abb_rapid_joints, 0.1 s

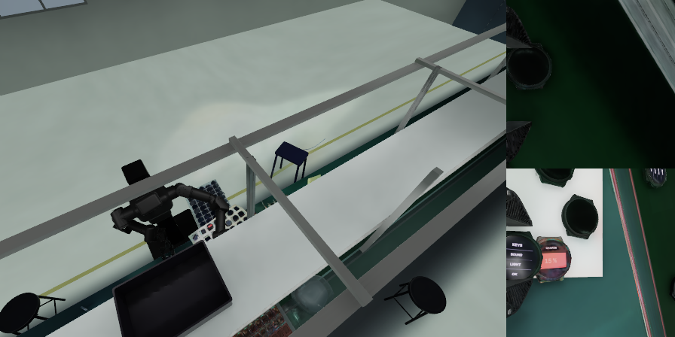R joints 33 -12 35 -134 -39 35 -70, 228 -91 35, 55 -16 -82, -28 -96 0, 56. L joints -45 45 -48 -86 39 69 -19, 521 285 34, 28 -19 -94, -57 -82 0, 77. Camera 1167 133 2054, -53 34 -78, 54 84 0
T_ROB_R: MoveAbsJ [33.1,-12.5,35.3,-133.9,-38.8,34.7,-69.7], vmax, fine, tool0;
T_ROB_R: g_MoveTo 55.9;
T_ROB_L: MoveAbsJ [-45.0,44.8,-48.5,-86.3,39.1,69.3,-18.6], vmax, fine, tool0;
T_ROB_L: g_MoveTo 77.3;

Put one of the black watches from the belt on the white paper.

T_ROB_R: MoveAbsJ [32.3,-12.0,35.1,-133.2,-39.1,34.9,-70.3], vmax, fine, tool0;
T_ROB_R: g_MoveTo 49.1;
T_ROB_L: MoveAbsJ [-45.4,44.7,-48.8,-85.5,38.7,69.0,-19.3], vmax, fine, tool0;
T_ROB_L: g_MoveTo 78.2;
